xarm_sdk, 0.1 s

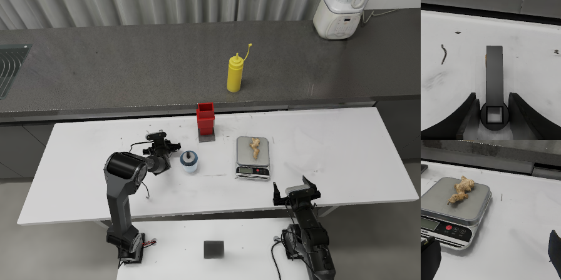R 177 -281 125, 93 7 -35, 12 -98 13, 99. L 425 219 24, 81 13 -58, 16 -99 1, 25. Camera -162 13 983, 53 -1 -85, -3 -100 -1
right.set_servo_cartesian([177.1, -281.0, 125.2, 160.3, -67.9, 25.5])
right.set_gripper_position(850)
left.set_servo_cartesian([425.4, 218.7, 24.3, 179.5, -54.7, 9.8])
left.set_gripper_position(217)

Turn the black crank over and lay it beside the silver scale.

right.set_servo_cartesian([180.1, -270.4, 134.3, 179.3, -64.9, 8.2])
left.set_servo_cartesian([424.0, 216.5, 45.8, 177.2, -53.8, 12.0])
left.set_gripper_position(0)
